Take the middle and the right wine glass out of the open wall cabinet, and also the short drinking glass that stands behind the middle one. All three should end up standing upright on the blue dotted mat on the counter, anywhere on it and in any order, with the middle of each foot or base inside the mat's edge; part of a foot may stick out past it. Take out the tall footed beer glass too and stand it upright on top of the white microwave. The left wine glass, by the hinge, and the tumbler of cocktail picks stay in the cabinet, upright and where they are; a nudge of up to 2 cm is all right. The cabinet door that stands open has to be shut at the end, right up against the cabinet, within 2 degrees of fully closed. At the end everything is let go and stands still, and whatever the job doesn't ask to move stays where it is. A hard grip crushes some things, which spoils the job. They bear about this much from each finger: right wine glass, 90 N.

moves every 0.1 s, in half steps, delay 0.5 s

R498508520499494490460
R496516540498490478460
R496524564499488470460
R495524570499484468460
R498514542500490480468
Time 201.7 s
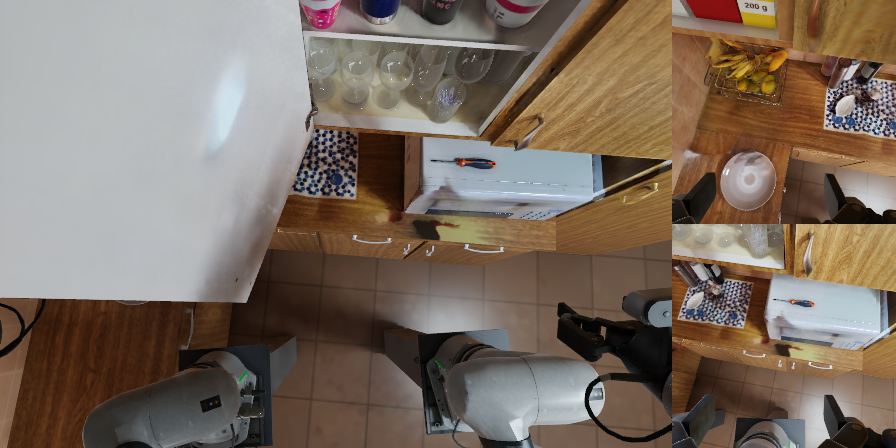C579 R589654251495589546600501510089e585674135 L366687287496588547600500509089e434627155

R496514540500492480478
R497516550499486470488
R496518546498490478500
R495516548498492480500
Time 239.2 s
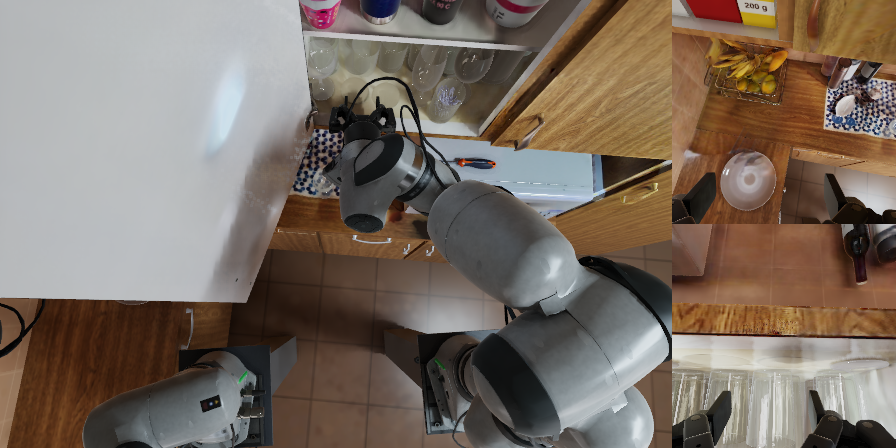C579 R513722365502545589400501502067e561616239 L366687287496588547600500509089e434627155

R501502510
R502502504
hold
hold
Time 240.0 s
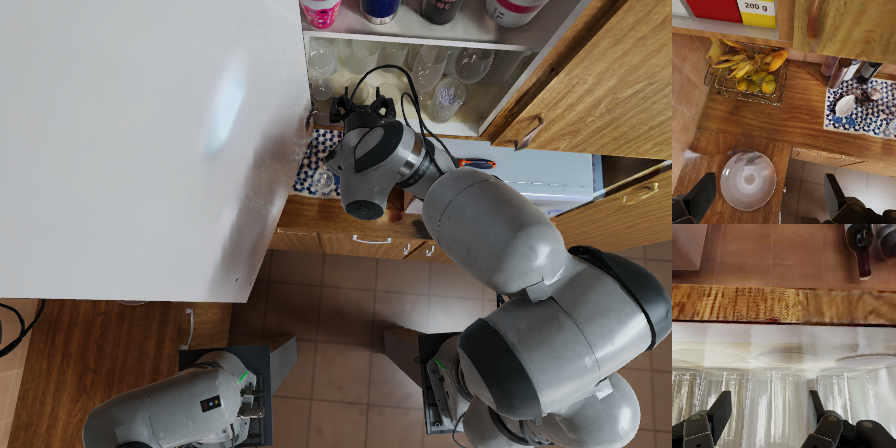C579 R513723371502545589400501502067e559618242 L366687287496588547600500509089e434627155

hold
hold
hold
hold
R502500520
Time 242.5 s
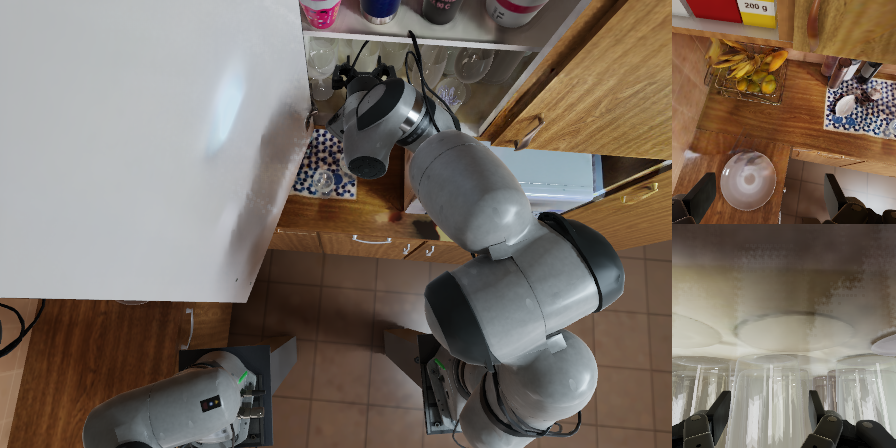C579 R514723391502545589400500502067e552625253 L366687287496588547600500509089e434627155

R500500502500500500460
R500500502500500500460
R500500502500500500460
R500498500500500500460
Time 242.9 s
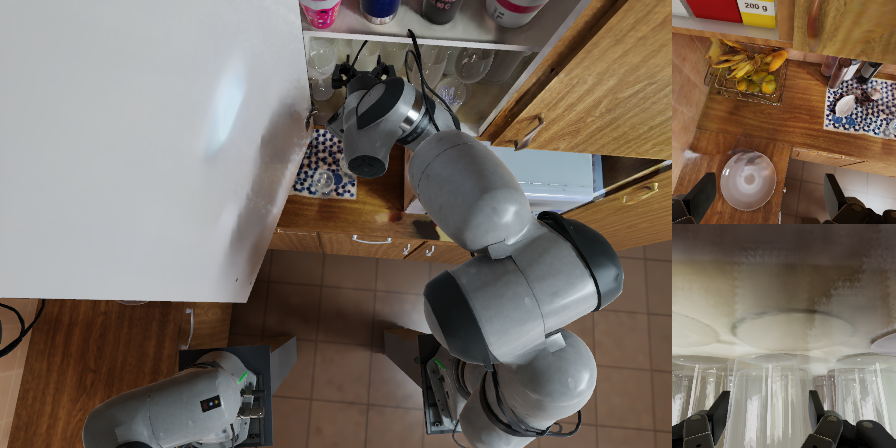C579 R514723391502545589400500502066e552626254 L366687287496588547600500509089e434627155

R500494500
R500490500
R500490500
R502492500
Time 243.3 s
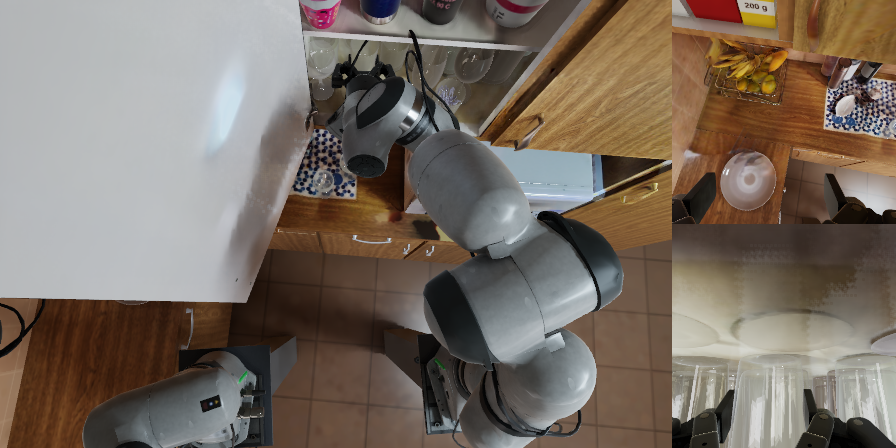C579 R514723391502546589400500502058e552626254 L366687287496588547600500509089e434627155

R500496500
hold
hold
R500496500
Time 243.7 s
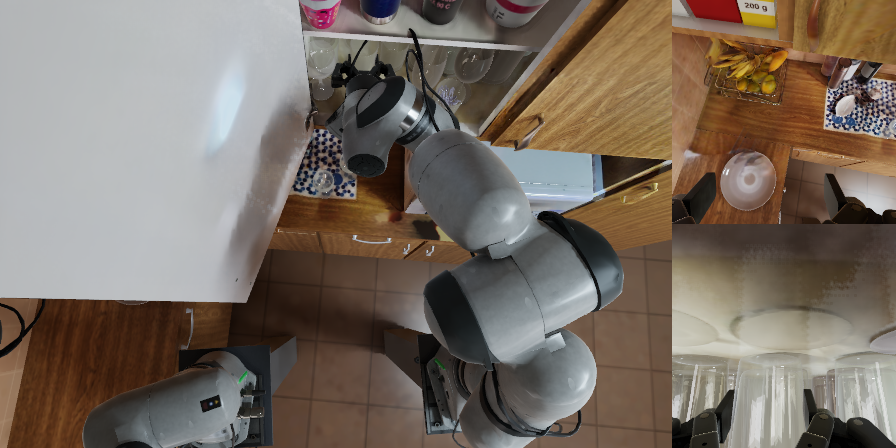C579 R514723391502546589400500502058e552626254 L366687287496588547600500509089e434627155

hold
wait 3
R500498474
R501498448
R503496430
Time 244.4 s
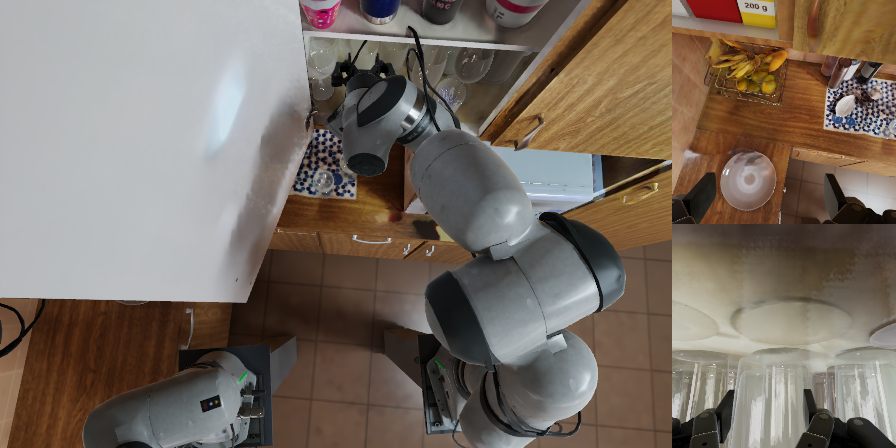C579 R514722391502546589400500502058e553625253 L366687287496588547600500509089e434627155

R504494432
R504496436
R502496436
R502496436
R502496436
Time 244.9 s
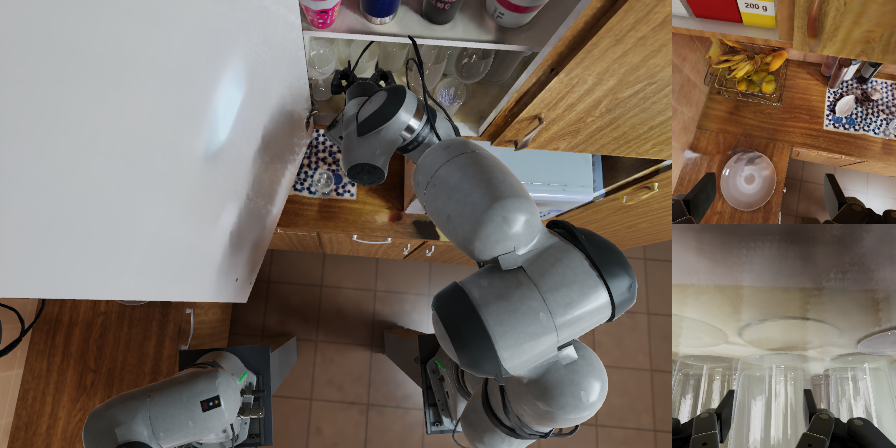C579 R514722384502546589400500502058e555622249 L366687287496588547600500509089e434627155

R502496434
R502496434
R502496436
R502496436
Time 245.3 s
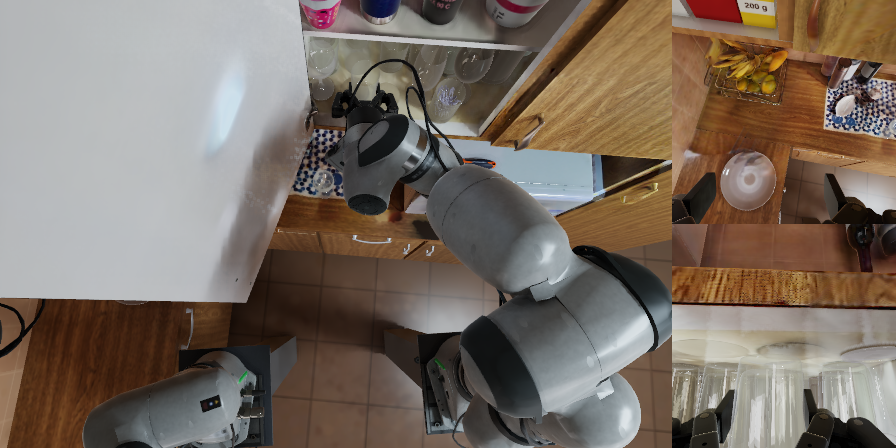C579 R514721371502546589400500502058e560617241 L366687287496588547600500509089e434627155

R502498436
R502498434
R502512440
R499524444500498500490
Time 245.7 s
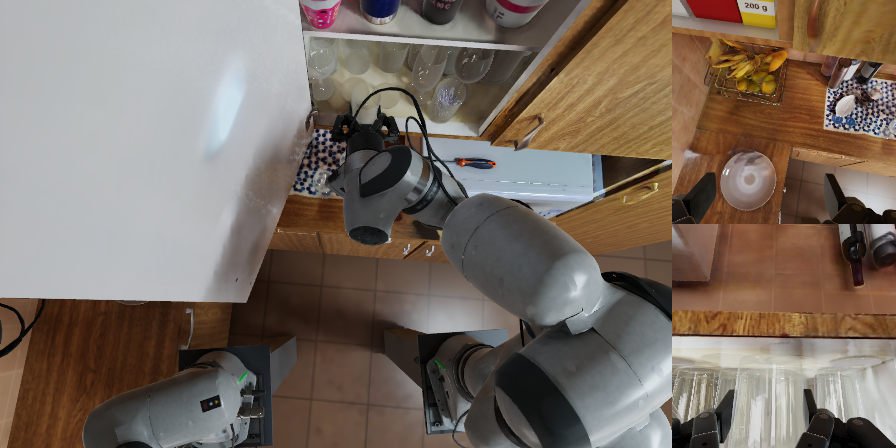C579 R515721357502546589400500502058e567613233 L366687287496588547600500509089e434627155

R498544462500496500490
R494552477502492500490
R495560493502492500490
R490564499502492502490
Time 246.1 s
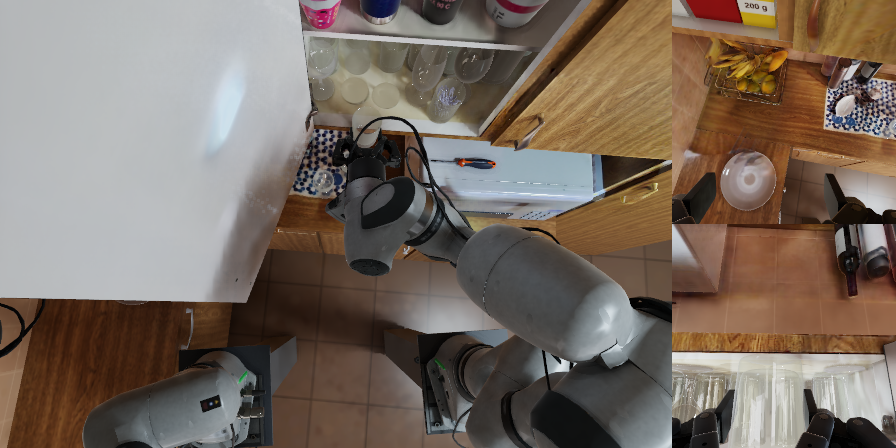C579 R515721342502546589400501502058e573611227 L366687287496588547600500509089e434627155

R490562503502492502490
R489562505502492502490
R491564505502494500490
R489562505502494500490
